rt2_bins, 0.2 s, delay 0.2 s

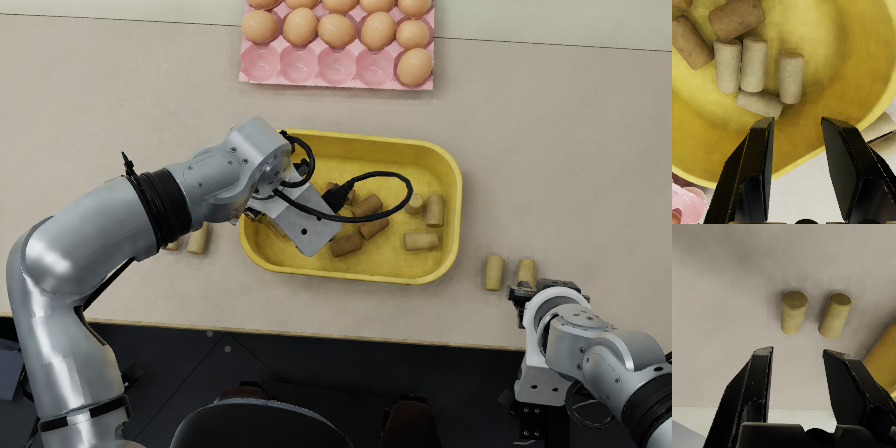R 250 -224 75, 42 0 -91, -1 100 0, 30. L 308 75 79, 0 1 -100, -79 61 0, 27. Camera 85 -27 904, 25 3 -97, 13 -99 0

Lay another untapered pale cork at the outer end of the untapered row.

0 127 128 131 128 128 128 162 128 128 128 128 128 128 169
